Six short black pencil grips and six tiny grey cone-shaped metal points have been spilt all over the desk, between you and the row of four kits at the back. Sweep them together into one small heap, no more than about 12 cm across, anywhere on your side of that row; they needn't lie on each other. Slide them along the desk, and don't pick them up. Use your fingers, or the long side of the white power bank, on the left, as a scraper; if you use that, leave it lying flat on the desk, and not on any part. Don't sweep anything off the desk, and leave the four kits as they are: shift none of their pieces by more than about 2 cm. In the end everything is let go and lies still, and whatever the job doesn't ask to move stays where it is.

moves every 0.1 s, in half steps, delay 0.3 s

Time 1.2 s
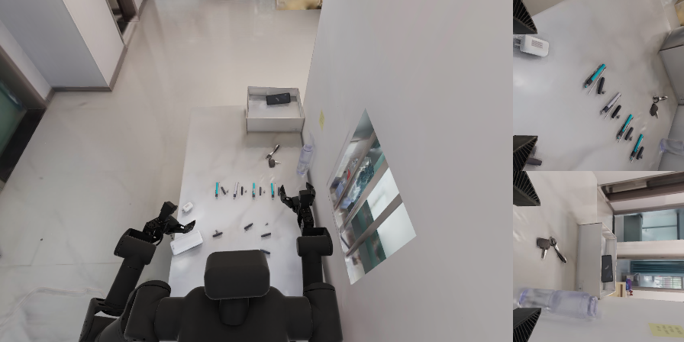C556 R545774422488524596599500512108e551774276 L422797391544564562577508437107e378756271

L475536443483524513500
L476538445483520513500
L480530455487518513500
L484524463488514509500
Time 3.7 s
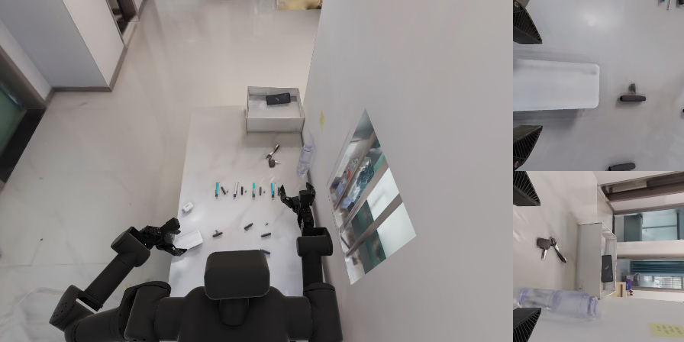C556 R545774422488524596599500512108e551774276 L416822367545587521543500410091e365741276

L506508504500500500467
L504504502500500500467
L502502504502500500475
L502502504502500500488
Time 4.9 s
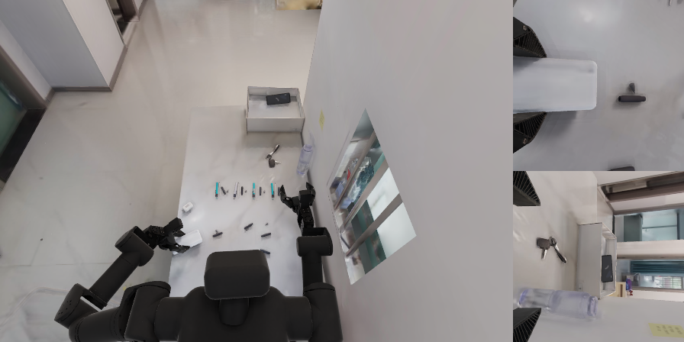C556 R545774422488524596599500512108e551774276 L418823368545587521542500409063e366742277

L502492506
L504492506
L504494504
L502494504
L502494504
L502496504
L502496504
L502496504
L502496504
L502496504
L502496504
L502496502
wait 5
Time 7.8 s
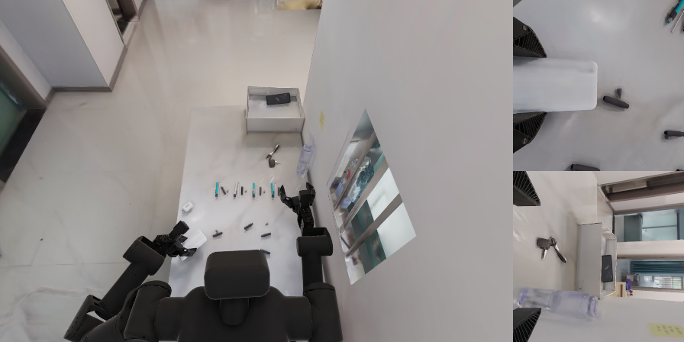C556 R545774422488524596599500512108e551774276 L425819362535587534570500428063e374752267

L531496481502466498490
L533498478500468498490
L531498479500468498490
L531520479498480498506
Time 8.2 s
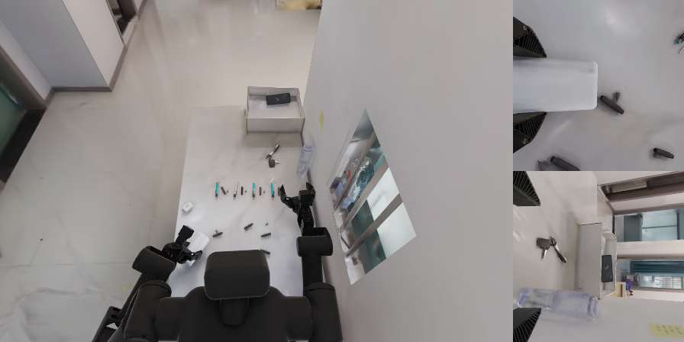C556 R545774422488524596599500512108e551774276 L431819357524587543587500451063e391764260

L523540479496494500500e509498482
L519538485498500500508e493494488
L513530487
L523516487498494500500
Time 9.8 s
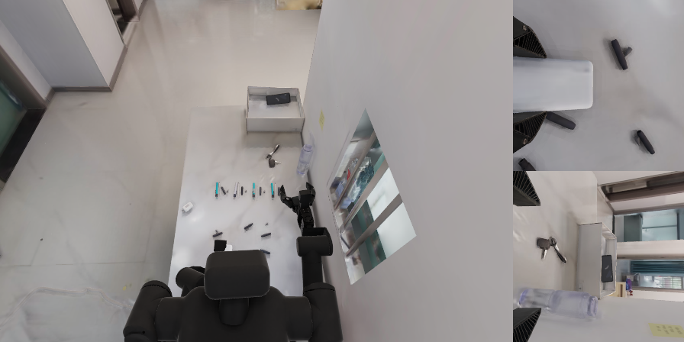C556 R545774422488524596599500512108e551774276 L466825347501586551600501497063e431771247

L588506498498486498500e506516550
L584502502500486498500
L566502501500490500490
L554502500498494500490
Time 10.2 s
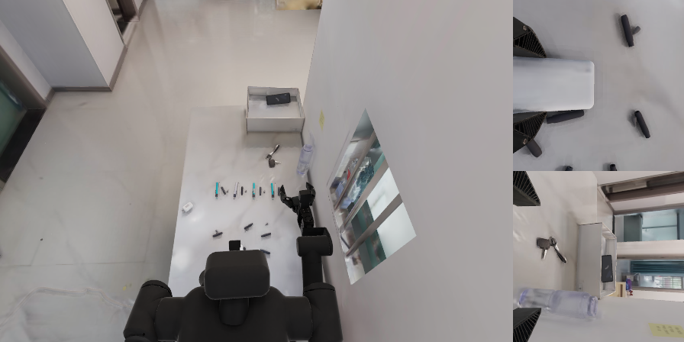C556 R545774422488524596599500512108e551774276 L479825346495586550600500510063e433772251

L526502499
L506500498
L486492495
L476484493e464502504
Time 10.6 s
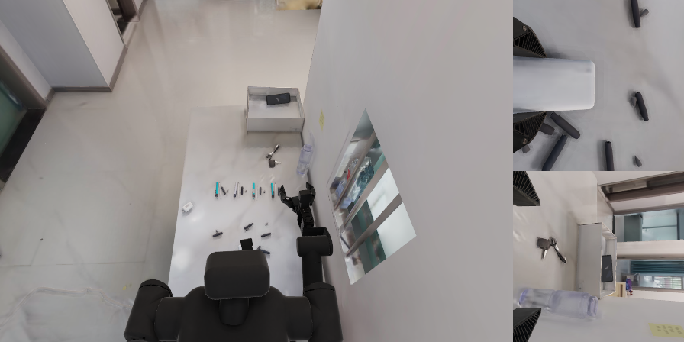C556 R545774422488524596599500512108e551774276 L490825347491587549598500518063e434774260

L474466495e466502504
L478450499
L492464502
L498490500
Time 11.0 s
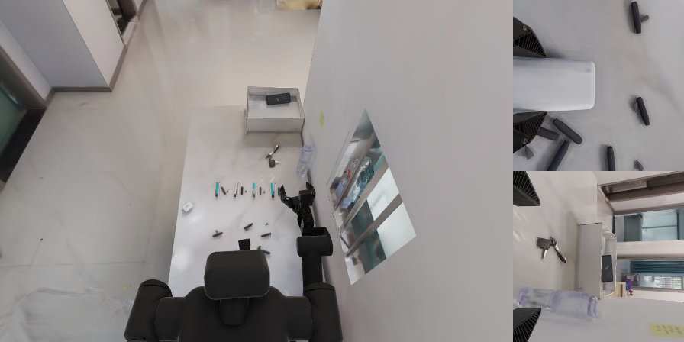C556 R545774422488524596599500512108e551774276 L485823345490587548598501518063e430774260

L504500498
L504500498
L504500498
L504500498
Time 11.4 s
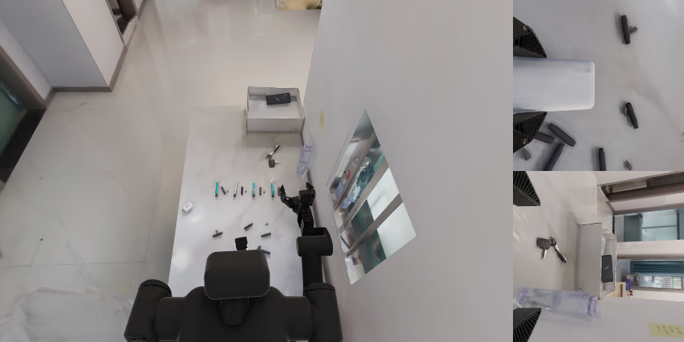C556 R545774422488524596599500512108e551774276 L484818346491587549598500518063e428775261

L504500498
L504500498
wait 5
L481500521500508500490
L460500544500516500490
L439494567504514502490
L441492567504514500490
L443494563504514500490
L441494565504514502490
L441496565502516502490e435488561
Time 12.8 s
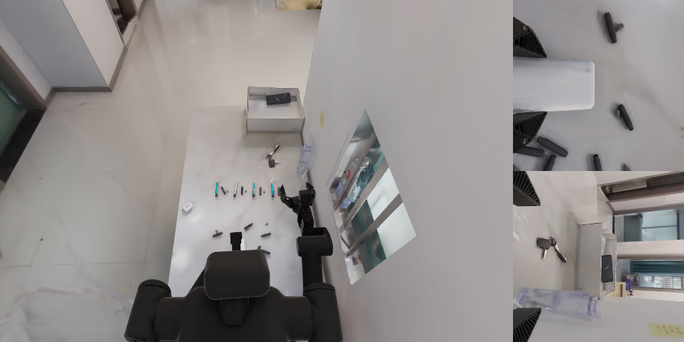C556 R545774422488524596599500512108e551774276 L477819354499587548600499504063e420775268

L441494565502516502490e435482563
L439494565504514502490
L443494563502514500490
L441494563502516502490
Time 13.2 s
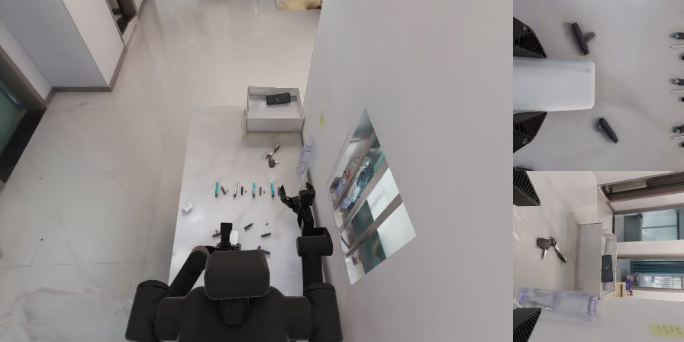C556 R545774422488524596599500512108e551774276 L467819365505587549600499491063e409773279

L441492567502516502490
L441492565502514502490
L441492565504514502490
L441492565504516502490
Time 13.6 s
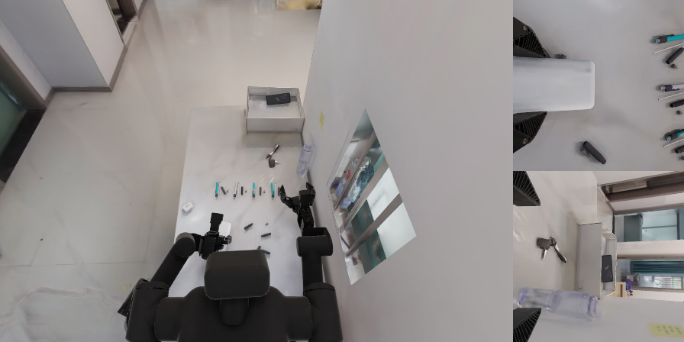C556 R545774422488524596599500512108e551774276 L457820375512587547598499478063e398768288

L443492563502516502490
L443492563502516502490
L443492563502516502490e452442546
L456510548502506502506e467460531
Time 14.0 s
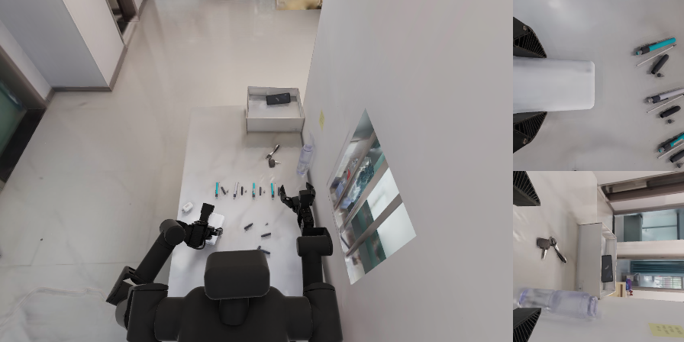C556 R545774422488524596599500512108e551774276 L447820386518587546594499466063e389760297

L470530535
L492534510500500500509
L496520506
L512504503
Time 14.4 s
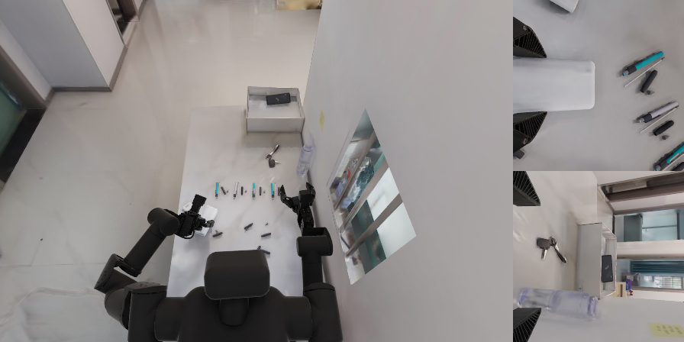C556 R545774422488524596599500512108e551774276 L439822395520587546592500460063e383753303

L524502491500496500500
L549502478
L567502471498496498500
L567502471498496498500
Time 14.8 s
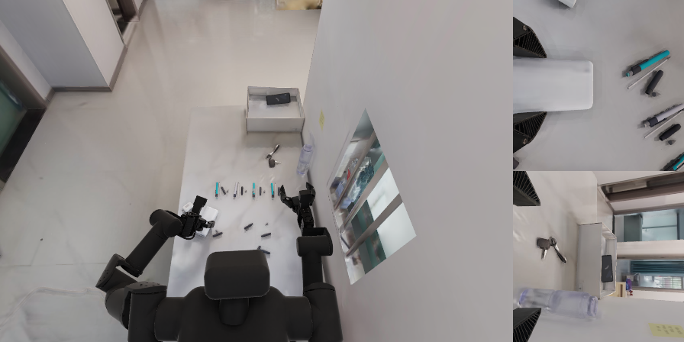C556 R545774422488524596599500512108e551774276 L440825396519586546592501461063e385755303

L567500471500496498500
L567500471500494498500
L567502471
L563500475498496498500
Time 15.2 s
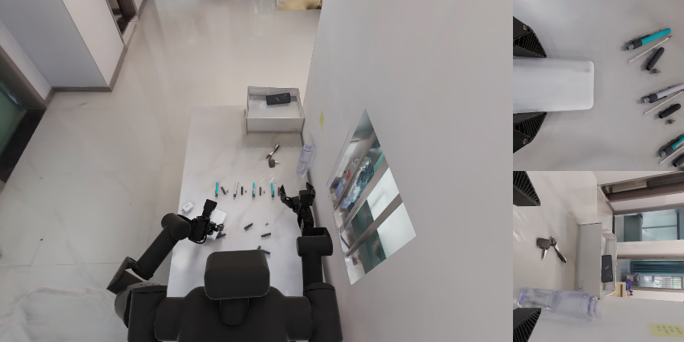C556 R545774422488524596599500512108e551774276 L451825391517587547593501463063e392760302

L565500475498494500500
L573502473498496498500
L573504473500496498500
L565504473500496498500
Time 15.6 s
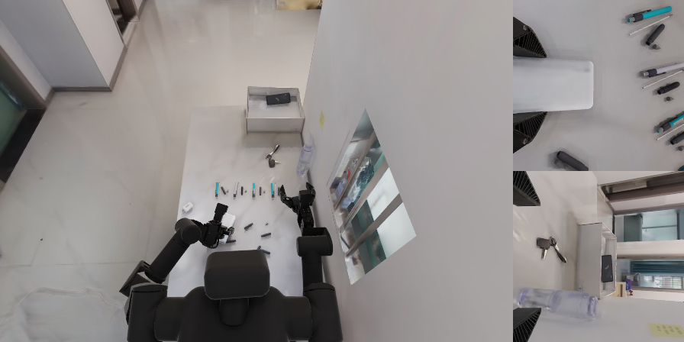C556 R545774422488524596599500512108e551774276 L464825386515587548594501467063e401765300

L567504473498496498500
L567504475498494500500
L569504475
L567506475498496498500e536504504
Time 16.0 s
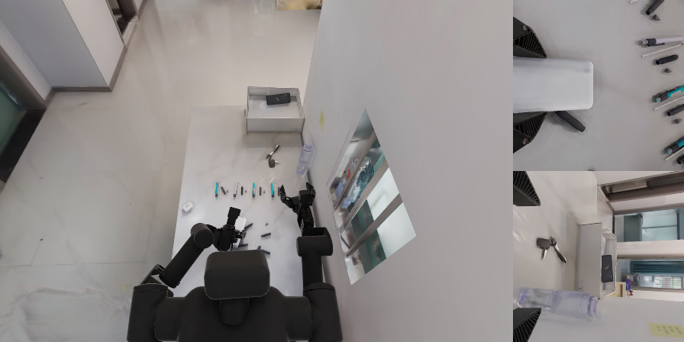C556 R545774422488524596599500512108e551774276 L478825382514586549596501471063e411769299

L567506477498494498500e534500508
L567504479
L553502484498498500490
L536502490
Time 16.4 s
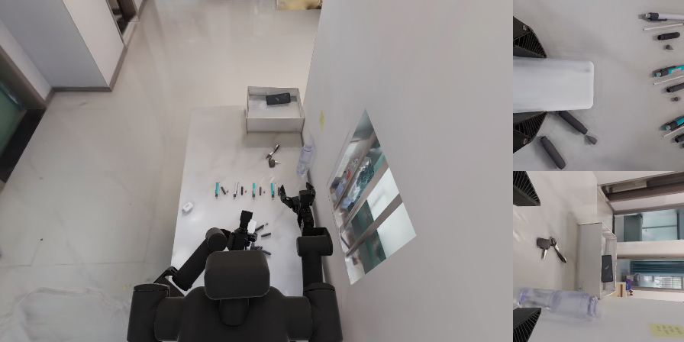C556 R545774422488524596599500512108e551774276 L491825378513586549597500475063e421771298

L514500497e495494518
L496500500e475492521
L474492509
L464484512
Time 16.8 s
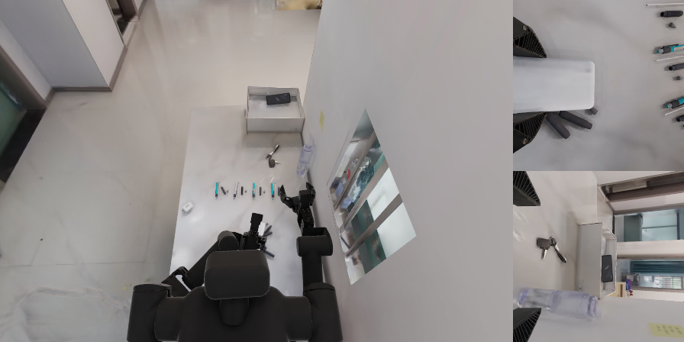C556 R545774422488524596599500512108e551774276 L501825375512587548597499476063e427771299

L469464513
L473448515e469488521
L485460515e477490519
L491482514
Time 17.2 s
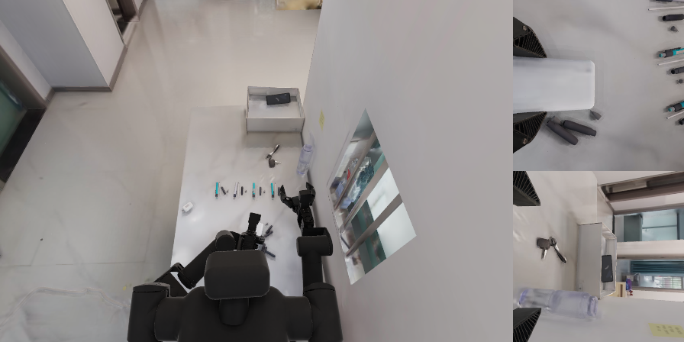C556 R545774422488524596599500512108e551774276 L496823375512587547597500476063e422770302

L498494504
L498494504
L498496504
L498496504
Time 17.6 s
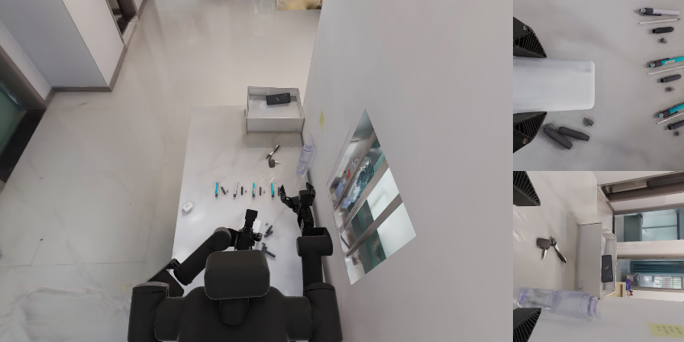C556 R545774422488524596599500512108e551774276 L495819376512587548597500476063e419769304

L498496504
L498496504
L498496504
L498496504
L498496504
L498496504
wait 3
L507500518502516500490
L512500536502532500490
L506500546502536502490
L506498548500536502490
L508500546500538502490e479444575
L506500548502538504490e481438573
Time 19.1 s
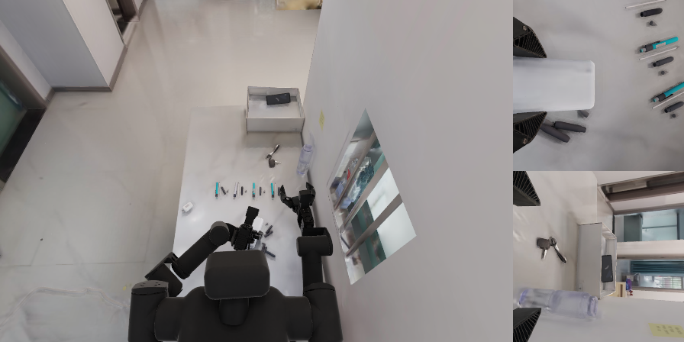C556 R545774422488524596599500512108e551774276 L497818380520587546592499461063e417765310

L502500548504538504490
L506498546502538502490
L504500546502536504490
L504500548502536504490
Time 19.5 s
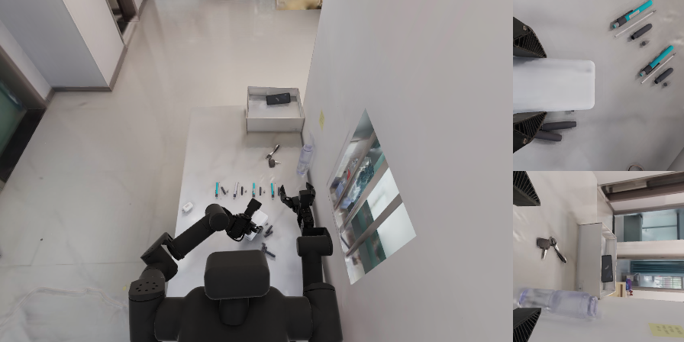C556 R545774422488524596599500512108e551774276 L501818389535586537575498434063e414753325

L506500548502538502490
L506500550502538504490
L506500548502536504490
L506500548504536502490
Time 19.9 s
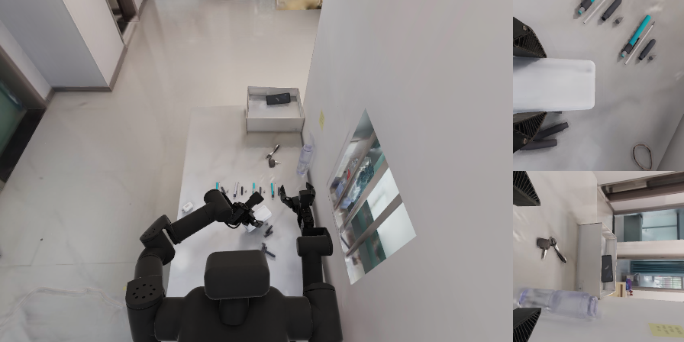C556 R545774422488524596599500512108e551774276 L503819396543586527557498418063e414743335

L500522542502520502506
L498544534
L499542512500500502509
L500532500
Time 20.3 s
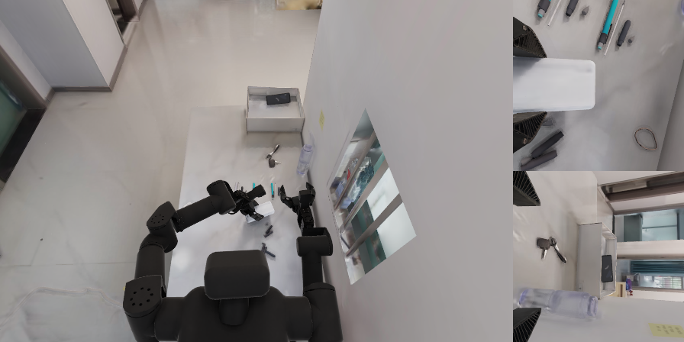C556 R545774422488524596599500512108e551774276 L506819406548586516532500405063e420734341

L503518484500506502500
L507508468498512500500
L512504445498520500500
L509504434500526502500
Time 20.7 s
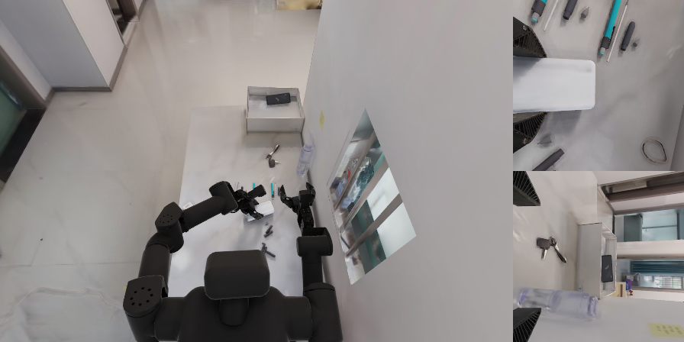C556 R545774422488524596599500512108e551774276 L506825407547587516531501405063e423734341

L511506429500526502500
L507506428498524500500
L501508424498526500500
L497508426498526502500
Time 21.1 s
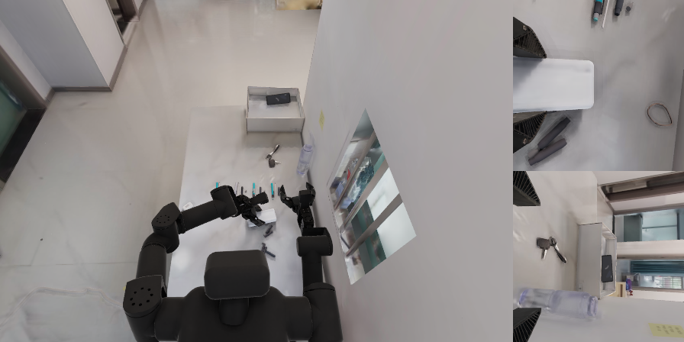C556 R545774422488524596599500512108e551774276 L509825397550586509517500402063e420734341

L495508428498524502500
L493508426500524502500e473510489
L487510425498526502500e469510487
L486510417496526500500
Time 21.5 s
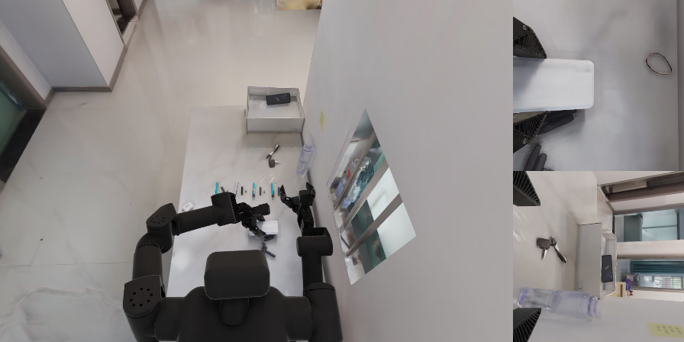C556 R545774422488524596599500512108e551774276 L511824382551586500500500400063e415734340

L483510425498524502500
L486510453498514502500
L491506486
L494502502
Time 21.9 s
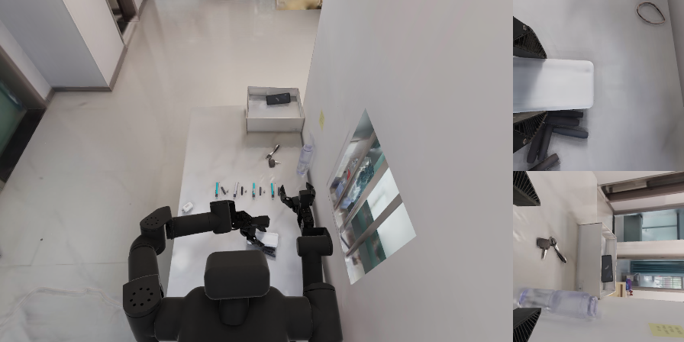C556 R545774422488524596599500512108e551774276 L509824368550586491481501402063e409734339

L499502520
L502502534
L502502538
L499502530
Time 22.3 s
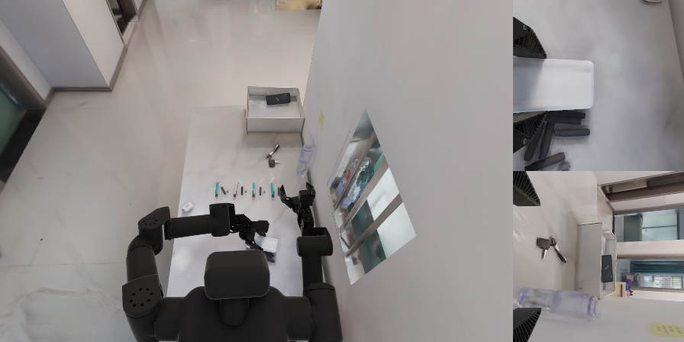C556 R545774422488524596599500512108e551774276 L509824365549586488477500403063e409733339

L499504524
L499504522
L499504520
L497504520
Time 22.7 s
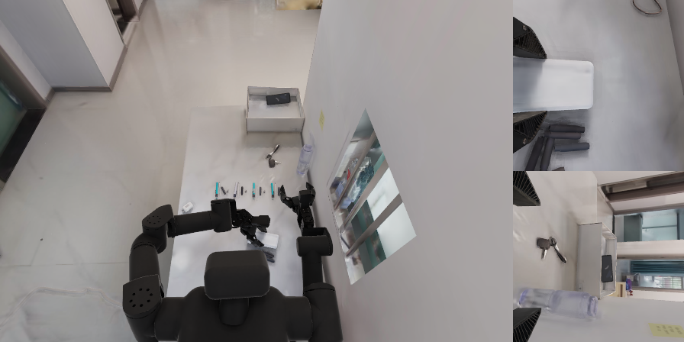C556 R545774422488524596599500512108e551774276 L510824370549586488477500403063e411733340

L497504520
L497504522
L497504516
L494504508
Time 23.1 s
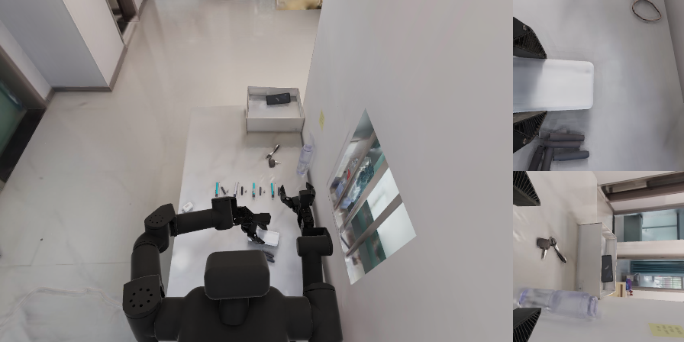C556 R545774422488524596599500512108e551774276 L511824373549586488477500403063e413733341

L494504504
L494504504
L494504504
L494504504
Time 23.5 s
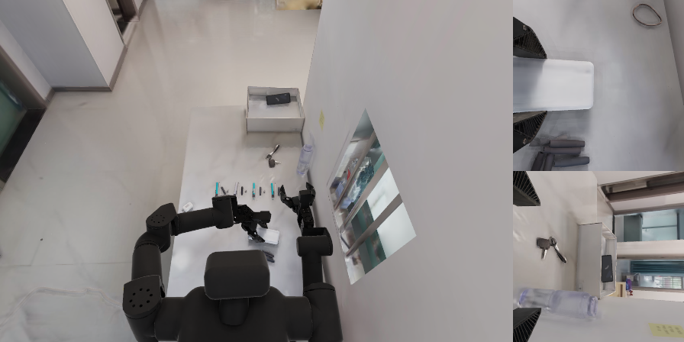C556 R545774422488524596599500512108e551774276 L511824375549586488477500403063e414733341

L496504504
L496504504
L496504502
L496504502
L496504502
L496504502
L496504502
L496504500
L496504500
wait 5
L498506500500500502514
L498508500500500502511
L500500496498500500526
L502494494498500498520
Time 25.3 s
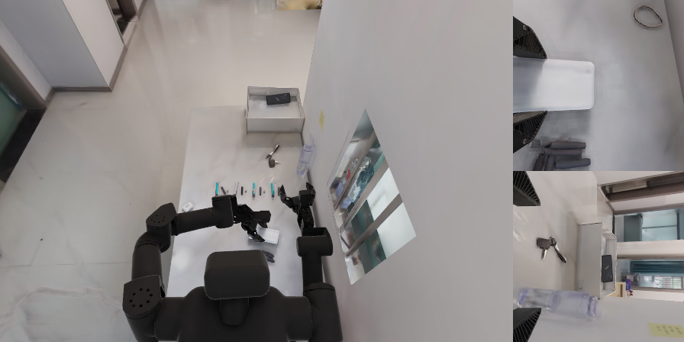C556 R545774422488524596599500512108e551774276 L511824376549586489477500403064e414733341

L488468497498502498525
L476444501500502498516
L466418512502500498515
L462406510500502498509
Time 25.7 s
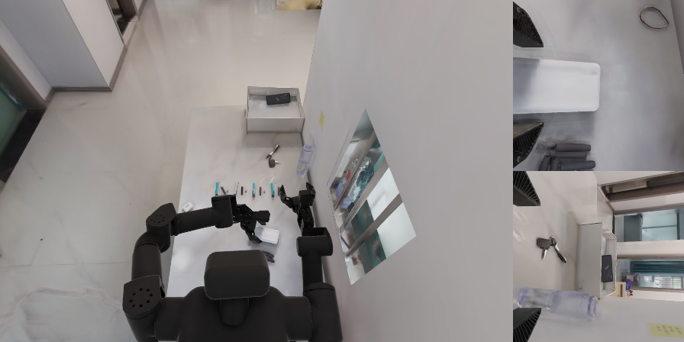C556 R545774422488524596599500512108e551774276 L508824375548587488477499403093e412731341

L458398512500502498505
L455396514
L476436507e468478493
L498474502e490500496
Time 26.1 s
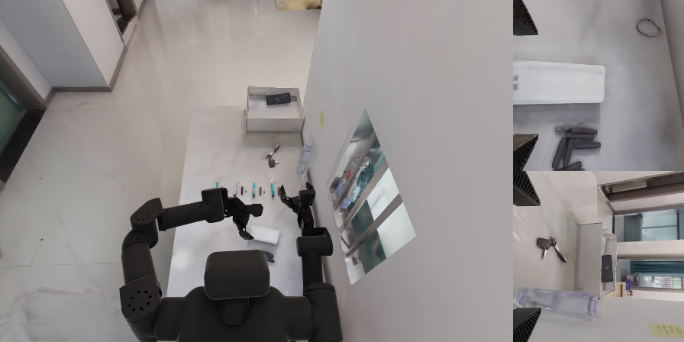C556 R545774422488524596599500512108e551774276 L499807378548587488478499403108e403724341

L510498490
L506498494
L506496494
L506496494
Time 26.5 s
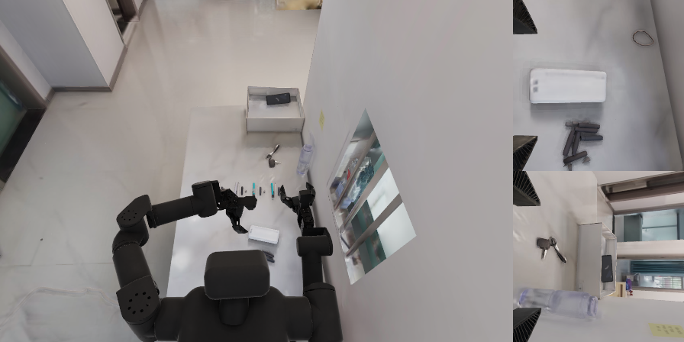C556 R545774422488524596599500512108e551774276 L495800380548587489478500402108e398720341

L506496494
L506496494
L506496494
L504498496
L504500496
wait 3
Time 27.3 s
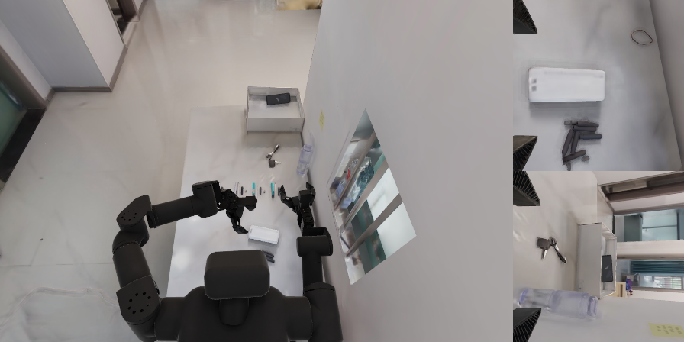C556 R545774422488524596599500512108e551774276 L496799379549587489477500403108e398720341

hold
hold
hold
hold
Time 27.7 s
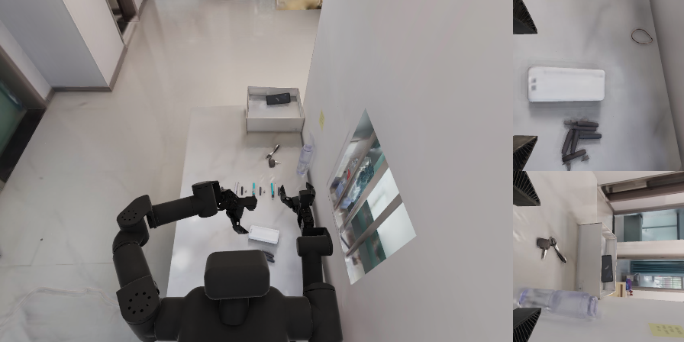C556 R545774422488524596599500512108e551774276 L496799379549587488477500403108e398720341

hold
hold
hold
hold
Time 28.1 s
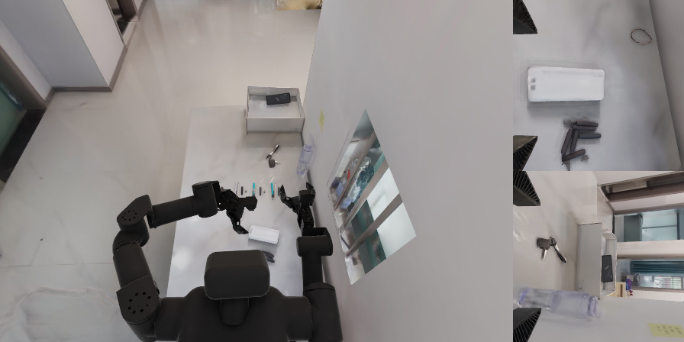C556 R545774422488524596599500512108e551774276 L496799379549587488477500403108e398720341

hold
hold
hold
hold
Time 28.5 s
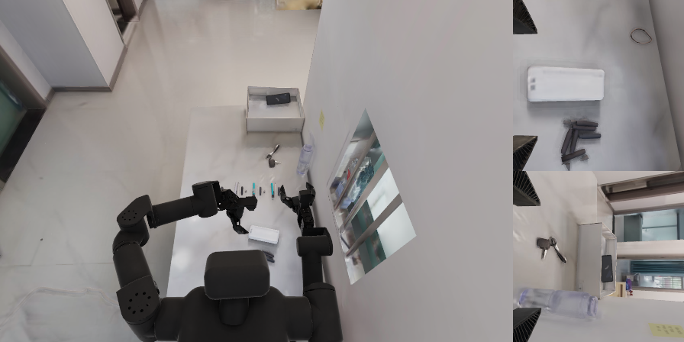C556 R545774422488524596599500512108e551774276 L496799379549587488477500403108e398720341

done
